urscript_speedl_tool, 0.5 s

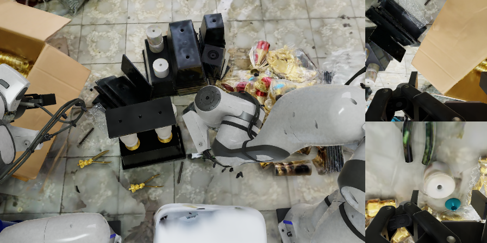R 135 1044 372, 25 96 10, -37 0 93, 77. L -396 739 347, -2 88 48, -100 2 -8, 88. Camera 1134, -2 93 36, 100 2 0

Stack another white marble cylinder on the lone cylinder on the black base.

speedl(in_tool([0.000, 0.000, 0.000, 0.00, 0.00, 0.00]), a=5) # right
rq_move(33) # right
speedl(in_tool([0.000, 0.000, 0.000, 0.00, 0.00, 0.00]), a=5) # left
rq_move(1) # left
